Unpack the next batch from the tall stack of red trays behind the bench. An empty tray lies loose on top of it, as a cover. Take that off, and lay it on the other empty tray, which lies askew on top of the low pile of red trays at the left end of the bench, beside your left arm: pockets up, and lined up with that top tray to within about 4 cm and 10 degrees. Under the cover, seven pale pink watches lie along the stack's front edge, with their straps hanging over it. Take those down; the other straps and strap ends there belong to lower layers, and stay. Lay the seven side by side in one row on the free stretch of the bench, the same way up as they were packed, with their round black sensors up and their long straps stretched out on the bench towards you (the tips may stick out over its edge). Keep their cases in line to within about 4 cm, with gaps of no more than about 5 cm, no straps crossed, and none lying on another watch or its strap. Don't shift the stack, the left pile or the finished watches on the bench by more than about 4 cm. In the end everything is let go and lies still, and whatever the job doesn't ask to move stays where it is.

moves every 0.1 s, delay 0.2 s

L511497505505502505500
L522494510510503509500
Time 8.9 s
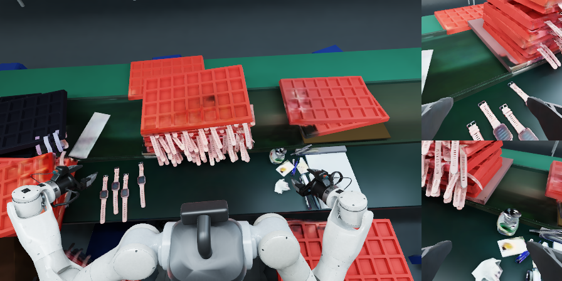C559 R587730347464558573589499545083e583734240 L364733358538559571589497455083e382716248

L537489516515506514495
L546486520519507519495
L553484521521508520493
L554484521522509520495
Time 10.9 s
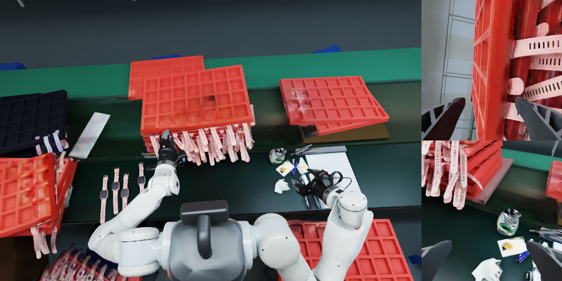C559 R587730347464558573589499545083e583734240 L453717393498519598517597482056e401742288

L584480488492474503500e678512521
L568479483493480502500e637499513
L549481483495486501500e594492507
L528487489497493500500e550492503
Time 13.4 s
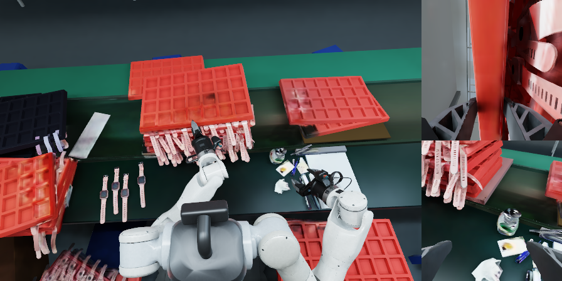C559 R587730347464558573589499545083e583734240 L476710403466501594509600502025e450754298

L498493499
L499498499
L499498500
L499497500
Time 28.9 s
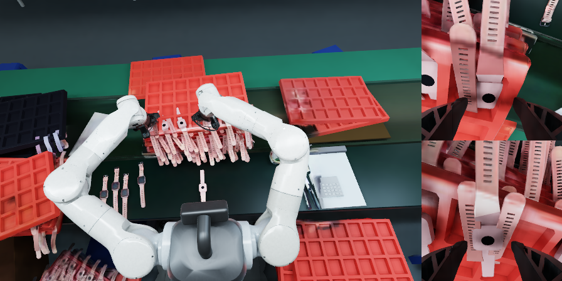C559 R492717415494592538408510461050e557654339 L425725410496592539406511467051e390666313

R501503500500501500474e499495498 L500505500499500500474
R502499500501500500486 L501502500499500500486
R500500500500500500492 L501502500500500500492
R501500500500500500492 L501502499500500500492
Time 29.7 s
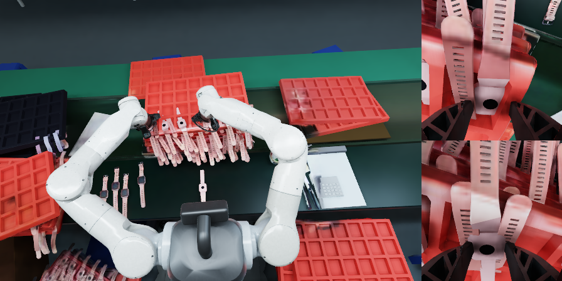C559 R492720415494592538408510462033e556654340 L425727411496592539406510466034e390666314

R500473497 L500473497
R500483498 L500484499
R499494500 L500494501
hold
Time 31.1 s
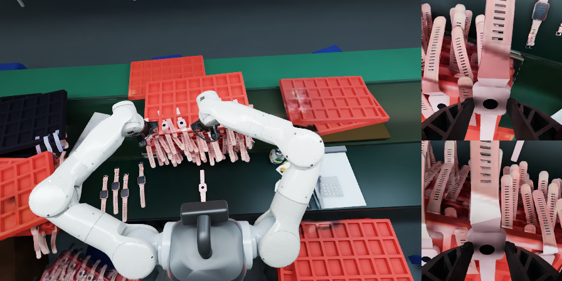C559 R494710393495594533405505470033e563643329 L427717389497594533404507472034e384664302

R504501437495506501490 L507501439495506502490
R504509438496506501490 L508508440495506502490
R505517440496506501490 L508514441496507502490
R505533449496505500490 L509527447496507501490e490515474
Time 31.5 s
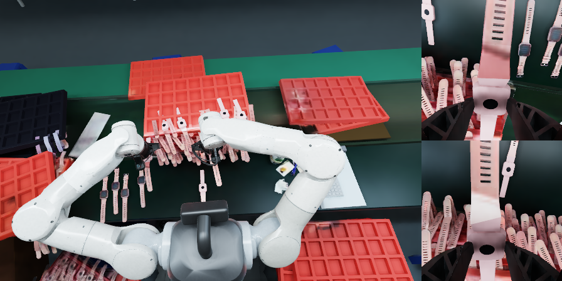C559 R496711366497597526402502481033e570637320 L430718364497596526402503480034e378665289

R504545459497505501490 L509537454497506501490e492516478
R505557473498504500490 L509549469498505501490
R505563485499503499490 L510557482498505500490
R505565492498502499490 L509560490497504500490
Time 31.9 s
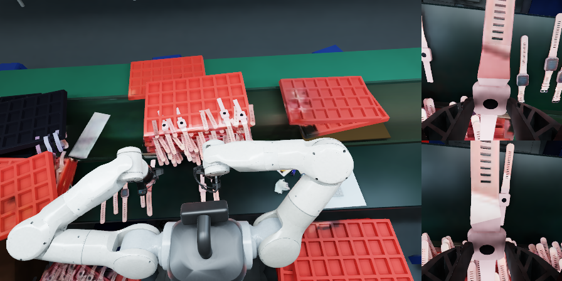C559 R498726348497597522401499490033e572637319 L434730345497597522401500488034e374672280

R505565495e483527535 L508559495498503499490
R505562499498502499490e483531535 L506557499
R504560500497502499490 L505554501498502500490
R502553508 L502549508
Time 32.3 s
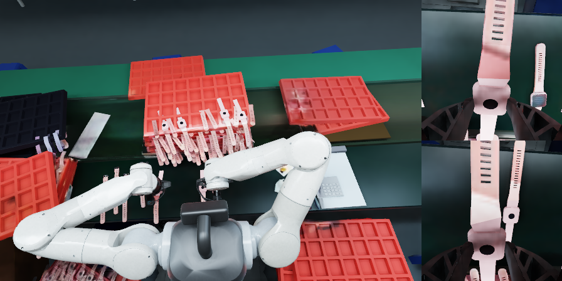C559 R499752346498597523400499493033e565644330 L437754343499598522400500493034e374676284

R502549512 L500545512
R502543516501501500490 L499539516500499500490
R502539518 L499536517502499500490
R501529515504501499490 L499527513504500500490
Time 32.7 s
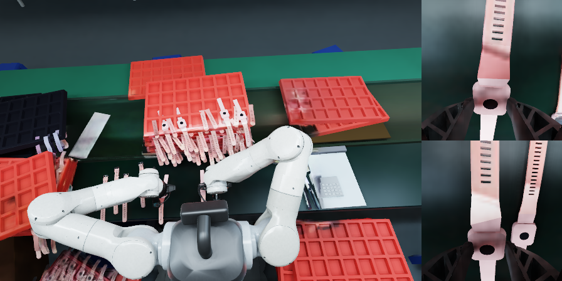C559 R499773350498598522400499494033e557655340 L438774347499598521400500495034e377675296

R501521512506501499490 L499519509505500500490
R500512504503499500514e497511505 L500510504503500500514
R501506501501500500514e501506502 L500505500500500500514
R500502500500501501509 L500502500500500500509
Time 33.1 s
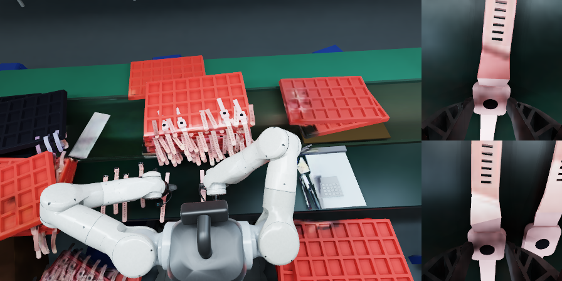C559 R499784356499596527400500494035e552663345 L438784353498596527400500495035e380677303

hold
hold
hold
hold
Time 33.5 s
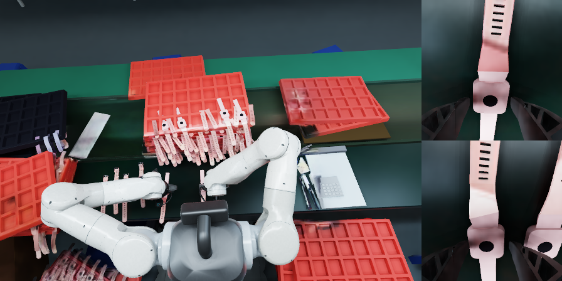C559 R499785356498596528400500495046e552664345 L437785353498596527400500495046e380677304

R501487500 L501490499
R501474500 L501479500
R500453503501499500500 L501460502
R502440503500498500500 L502447502500499499500
R504432506500497501500 L505440505500497499500
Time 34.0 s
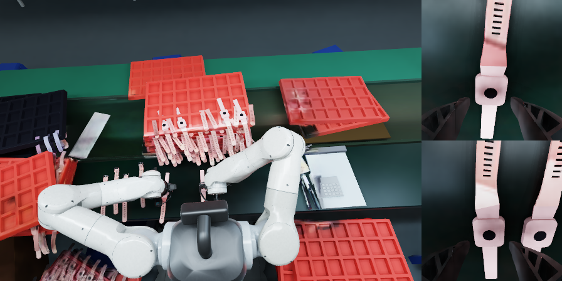C559 R500780356499596527400500495046e554661343 L438781352498596527400499495046e379676302

R507430507500497501500 L505439507500497500500
R508429508501497500500e536479464 L505438508501497500500
R508430508501497500500e533486467 L505438507500497500500
R506431511500497501500 L505438510500497500500
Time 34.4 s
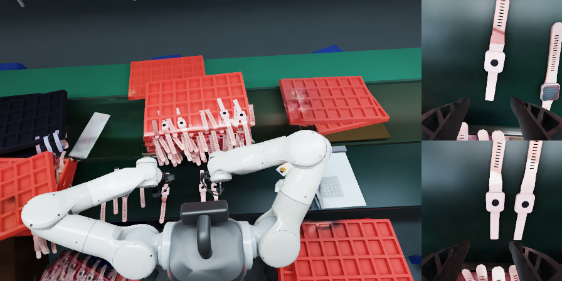C559 R504751357499597524400501491046e569646330 L439755353498597524401500490046e378669293

R507430515501497501500 L504438514501496500500
R509434527503497501505 L504441523502495499505
R510439536503497500505 L504445532503494499505
R510453548504497499500 L503457544504493499500e525466510
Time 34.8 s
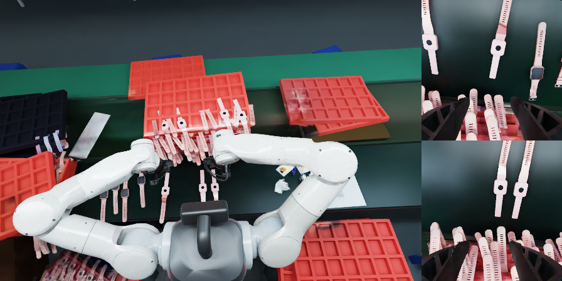C559 R507723361498597522401501485047e579641319 L441730357497597522401501485047e382659292

R509464559506496499500 L504467553506493498500e528469515
R509482564506496498500 L501482559506493498500
R508493567507496498500 L502493561506493497500
R506504565506496498500 L502503559506493497500
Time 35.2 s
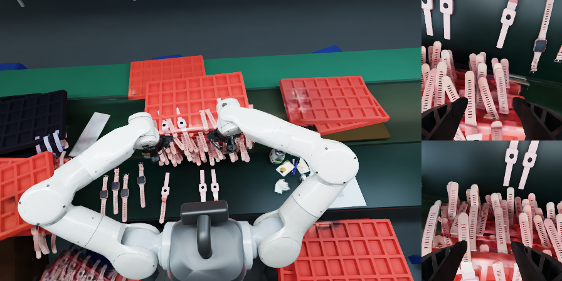C559 R511706382498596529402504479050e577640319 L443713376496596529403504476051e391648298

R505508563506497498500 L501507557507494498500
R503510549504498499500 L500508543505496498500
R502508536503499500500 L501505530504497498500
R500503518 L501501516
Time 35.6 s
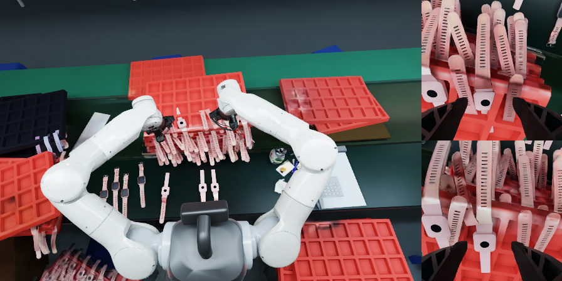C559 R513706409499593538404510474050e571646329 L442715400496593537406509468051e399647310

R499501504 L500500504
R498499500
hold
hold
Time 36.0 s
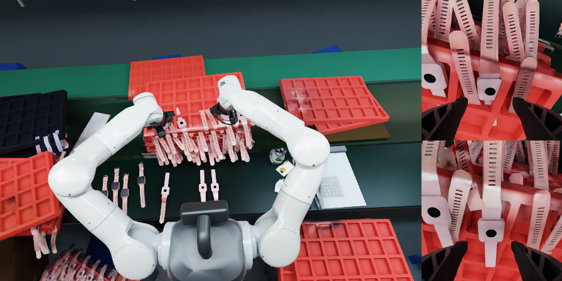C559 R513708416499592540404510474050e569650333 L442716405497592539406511467051e401649313

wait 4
R499507504 L500507504
R499515507 L500514508
R499520508 L499520509499499501500
R499520509 L499520510
R499517507 L499517508
R500515505 L499514506
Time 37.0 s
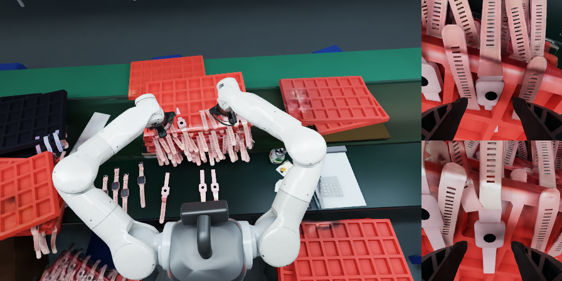C559 R513714419499592540404510473050e568652335 L442721408496592540406511467051e401650316

R500508503500501500474 L500508503499500500474
R500503501500501500474e497496499 L499503501499500500474
R500500500500501500486e497495498 L499501500500500500486
R501500500500501499492 L500501500500500501492
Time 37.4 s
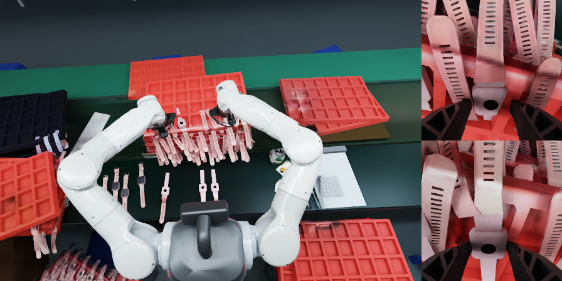C559 R512718421499592540404510474036e567655337 L442726410496592539406511466036e402652318

R501500500500500500492 L500501500500500501492
R501500500500500500492 L500501500500500500492
R501490498 L499491498
R500480496 L499481496
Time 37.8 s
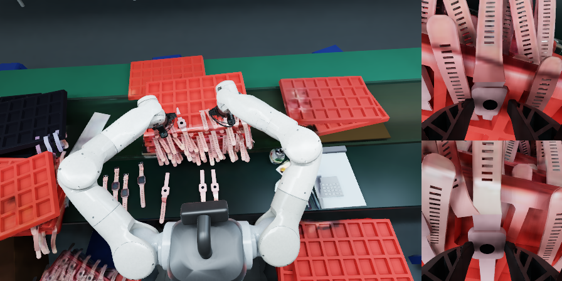C559 R512718421499592540404510474033e566653336 L442726410496592539406510467033e403652318

R500474496 L500474496
R500474496 L501474496
R500484498 L500485498
R500494501 L500495500
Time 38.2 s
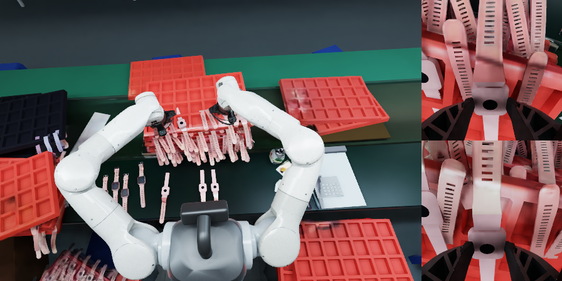C559 R512711419499592539404510474033e566651335 L442718408496592539406510467033e402650316

hold
hold
hold
hold
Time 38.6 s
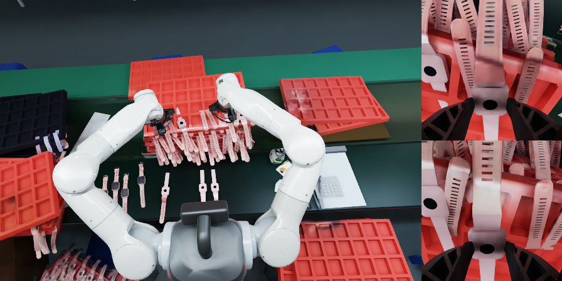C559 R512708419499592540404511474033e567649333 L442716408496592539406511467033e402649315

R500500485499501500490 L501499487499501501490
R501500469498502501490 L502499474498502501490
R501498452497502501490 L504499458496504501490
R502498440495503501490 L505500446495506502490
R501497435495503501490 L506499440495507502490
R502497434496503502490 L506499438495506502490
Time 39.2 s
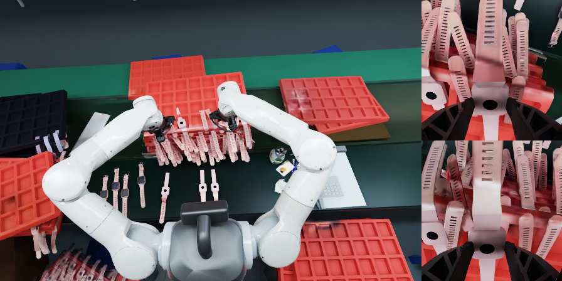C559 R513708403499593536403508478033e572645327 L443716395497594535405508470033e398648309

R501499433496502502490 L506501439495506502490
R502500434495503501490 L506503439495507502490
R502508436495503501490 L506510440496507502490
R501516438496503501490 L507516442496507502490
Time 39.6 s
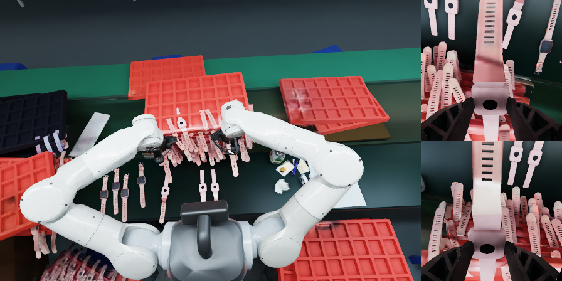C559 R514708375498596528402503483033e582640315 L446716370497596528403504478033e390647297

R501533445497503501490 L507531449495507502490e493501485
R502546455497503501490 L507542457496506502490e497501493
R502558470497503500490 L505552472498505502490
R501564483498502500490 L506558484499504500490
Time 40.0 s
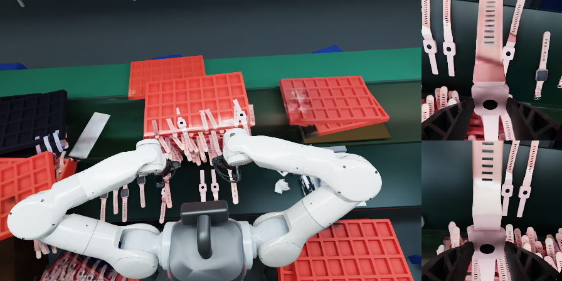C559 R515718352498597523401500488033e588641308 L450725348498597522401501487033e386650290

R501568489498502499490 L505561491497503500490
R502568493498502499490 L505560495498503501490
R502565496497501499490 L504557500
R502563499497501499490 L503554502498502500490
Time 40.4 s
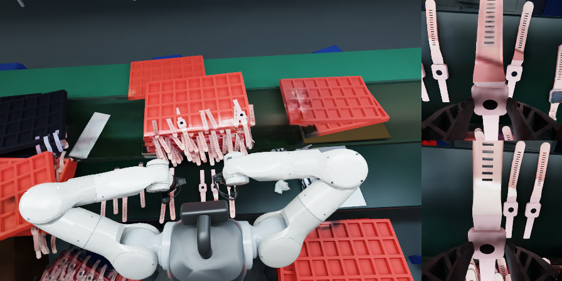C559 R515744347498597523400499493033e585646317 L452749343498598522400500492033e387653298

R501557506e484531535 L501548509e512521532
R501552510e487533531 L500545514
R500546515500501500490 L500540517501500500490
R501541517 L499535518
